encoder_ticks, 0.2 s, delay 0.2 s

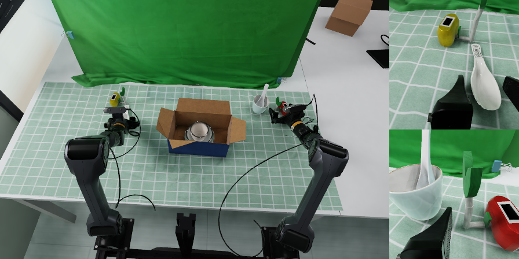R joints -20 137 -79 -54 -45 29, 578 -366 30, 90 30 -32, 32 -95 0, 98. L joints 6 112 -49 -4 -23 1, 468 355 25, 78 11 -61, 14 -99 0, 60. Camera -121 29 938, 52 1 -85, 6 -100 3
1825,3608,1154,1431,1532,2381,98,2118,3324,1491,2008,1787,2062,60

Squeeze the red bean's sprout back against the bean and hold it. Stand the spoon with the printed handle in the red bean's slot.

1827,3607,1156,1441,1544,2383,99,2118,3333,1491,2009,1779,2062,60
